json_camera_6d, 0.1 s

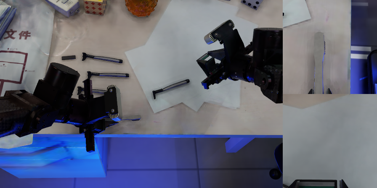R 165 -87 742, -54 -25 80, 76 -56 33, 37. L -68 63 716, 68 20 70, 10 93 -35, 10. Camera 697, 5 -44 -89
{"right": {"position": [0.165, -0.087, 0.742], "rotation": [-0.366, -0.788, -0.495, 0.760, -0.560, 0.330], "gripper": 0.037}, "left": {"position": [-0.068, 0.063, 0.716], "rotation": [0.722, -0.312, -0.618, 0.098, 0.930, -0.354], "gripper": 0.010}}

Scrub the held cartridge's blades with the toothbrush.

{"right": {"position": [0.196, -0.091, 0.778], "rotation": [-0.226, -0.867, -0.444, 0.908, -0.353, 0.226], "gripper": 0.000}, "left": {"position": [-0.061, 0.056, 0.727], "rotation": [0.686, -0.290, -0.668, 0.104, 0.947, -0.305], "gripper": 0.000}}
